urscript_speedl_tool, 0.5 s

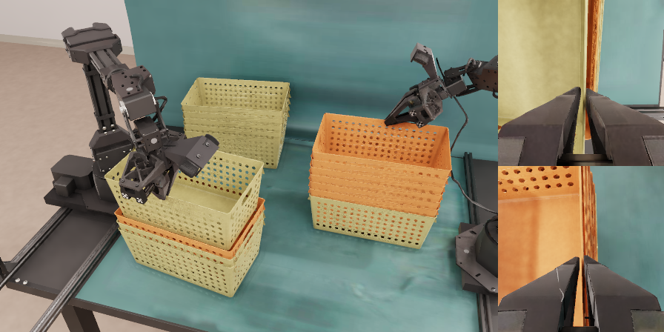R 304 561 907, -78 61 16, 30 13 94, 2. L -179 552 653, 3 99 11, -41 11 -91, 2. Camera 807, -2 60 80, 100 4 0

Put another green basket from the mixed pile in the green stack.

speedl(in_tool([0.000, 0.000, 0.000, 0.00, 0.00, 0.00]), a=5) # right
rq_move(255) # right
speedl(in_tool([-0.001, -0.003, -0.033, 0.00, 0.00, 0.00]), a=5) # left
rq_move(255) # left
